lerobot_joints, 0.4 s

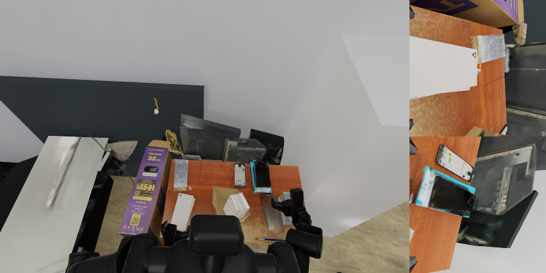R joints 22 -13 -28 -153 1 69 40, 365 -337 197, 81 18 -56, 26 -96 6, 107. L joints 15 64 -61 -129 33 -12 58, 239 168 47, 86 -13 -49, -14 -99 0, 107. Camera -86 23 1310, 57 3 -82, 6 -100 1
{"right_j1.pos": 22.0, "right_j2.pos": -13.4, "right_j3.pos": -27.5, "right_j4.pos": -152.5, "right_j5.pos": 0.8, "right_j6.pos": 69.3, "right_j7.pos": 40.2, "right_grip.pos": 100, "left_j1.pos": 15.4, "left_j2.pos": 64.1, "left_j3.pos": -61.3, "left_j4.pos": -128.5, "left_j5.pos": 33.5, "left_j6.pos": -12.0, "left_j7.pos": 57.5, "left_grip.pos": 100}

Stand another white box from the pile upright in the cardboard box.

{"right_j1.pos": 22.0, "right_j2.pos": -13.4, "right_j3.pos": -27.5, "right_j4.pos": -152.5, "right_j5.pos": 0.8, "right_j6.pos": 69.3, "right_j7.pos": 40.2, "right_grip.pos": 100, "left_j1.pos": 14.1, "left_j2.pos": 61.0, "left_j3.pos": -61.0, "left_j4.pos": -124.3, "left_j5.pos": 34.2, "left_j6.pos": -12.3, "left_j7.pos": 55.7, "left_grip.pos": 62}
